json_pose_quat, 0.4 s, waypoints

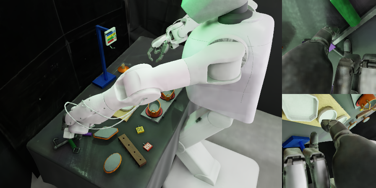R 391 -141 130, 1 49 -87, -100 -4 -3, 19, tips -42 -82 196, -40 -107 195, -24 -79 95, -4 -81 90, 15 -87 80. L 555 447 12, 14 29 -95, 90 -44 -1, 22, tips -43 82 194, -43 112 195, -25 78 98, -4 80 93, 15 85 83. Camera -16 879 870, 32 -66 -68, -90 -43 -2
{"right": {"position": [0.391, -0.141, 0.130], "rotation": [0.185, -0.702, 0.667, 0.169], "gripper": 0.019, "thumb": [-0.042, -0.082, 0.196], "index": [-0.040, -0.107, 0.195], "middle": [-0.024, -0.079, 0.095], "ring": [-0.004, -0.081, 0.090], "little": [0.015, -0.087, 0.080]}, "left": {"position": [0.555, 0.447, 0.012], "rotation": [0.091, -0.838, -0.520, -0.138], "gripper": 0.022, "thumb": [-0.043, 0.082, 0.194], "index": [-0.043, 0.112, 0.195], "middle": [-0.025, 0.078, 0.098], "ring": [-0.004, 0.080, 0.093], "little": [0.015, 0.085, 0.083]}}

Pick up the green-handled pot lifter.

{"right": {"gripper": 0.022, "thumb": [-0.041, -0.083, 0.196]}, "left": {"position": [0.555, 0.447, 0.007], "rotation": [0.090, -0.838, -0.520, -0.137], "gripper": 0.020}}
